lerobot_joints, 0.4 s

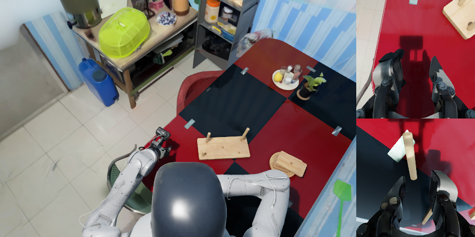R joints -14 -57 -12 -120 -29 2 87, 231 -88 70, -1 -7 -100, 100 3 -1, 35. L joints 67 -71 -63 -113 65 2 -67, 472 74 175, 62 -39 -68, -54 -84 -1, 36. Camera 21 13 1300, 48 0 -88, 2 -100 1
{"right_j1.pos": -13.6, "right_j2.pos": -57.3, "right_j3.pos": -11.7, "right_j4.pos": -120.3, "right_j5.pos": -28.8, "right_j6.pos": 2.1, "right_j7.pos": 86.5, "right_grip.pos": 29, "left_j1.pos": 67.2, "left_j2.pos": -71.5, "left_j3.pos": -63.3, "left_j4.pos": -113.1, "left_j5.pos": 65.1, "left_j6.pos": 1.7, "left_j7.pos": -66.6, "left_grip.pos": 30}

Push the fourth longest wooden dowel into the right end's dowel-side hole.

{"right_j1.pos": -7.5, "right_j2.pos": -66.1, "right_j3.pos": -19.2, "right_j4.pos": -118.7, "right_j5.pos": -25.4, "right_j6.pos": 6.9, "right_j7.pos": 86.8, "right_grip.pos": 30, "left_j1.pos": 67.2, "left_j2.pos": -71.5, "left_j3.pos": -63.3, "left_j4.pos": -113.1, "left_j5.pos": 65.1, "left_j6.pos": 1.7, "left_j7.pos": -66.6, "left_grip.pos": 30}
